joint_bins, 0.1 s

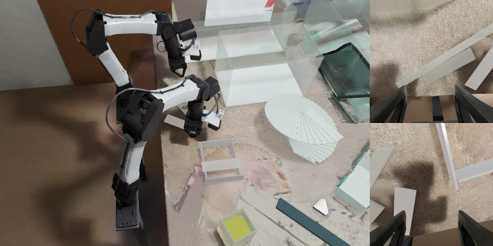R joints 40 112 89 -67 0 58, 281 3 81, -1 -1 -100, -31 -95 1, 66. L joints 8 75 66 -67 3 8, 258 257 160, 24 -1 -97, -1 -100 1, 60. Camera 159 -673 1082, 7 58 -81, 99 -12 0

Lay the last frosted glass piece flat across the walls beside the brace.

136 132 132 128 128 141 171 128 128 128 128 128 128 156
